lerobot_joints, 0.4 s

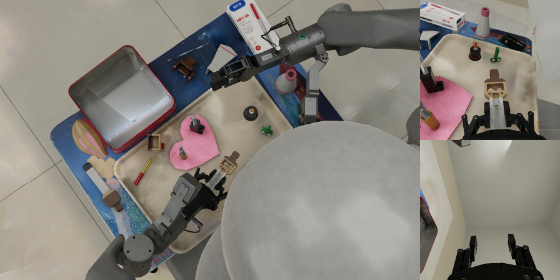R joints 20 58 -68 -85 -68 -33 -51, 313 -97 290, 22 98 0, 0 0 100, 47. L joints -9 41 79 -78 -28 -19 -17, 178 5 71, 16 -87 -46, -95 -27 18, 20. Camera 107 74 1241, 13 -9 -99, -59 -81 0
{"right_j1.pos": 20.5, "right_j2.pos": 58.5, "right_j3.pos": -68.4, "right_j4.pos": -85.0, "right_j5.pos": -68.2, "right_j6.pos": -32.9, "right_j7.pos": -51.3, "right_grip.pos": 67, "left_j1.pos": -8.7, "left_j2.pos": 41.0, "left_j3.pos": 78.6, "left_j4.pos": -78.2, "left_j5.pos": -28.1, "left_j6.pos": -18.6, "left_j7.pos": -17.1, "left_grip.pos": 28}

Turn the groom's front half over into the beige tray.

{"right_j1.pos": 20.5, "right_j2.pos": 58.5, "right_j3.pos": -68.4, "right_j4.pos": -85.0, "right_j5.pos": -68.2, "right_j6.pos": -32.9, "right_j7.pos": -51.3, "right_grip.pos": 69, "left_j1.pos": -7.8, "left_j2.pos": 36.3, "left_j3.pos": 80.3, "left_j4.pos": -70.1, "left_j5.pos": -18.8, "left_j6.pos": -23.3, "left_j7.pos": -10.9, "left_grip.pos": 20}
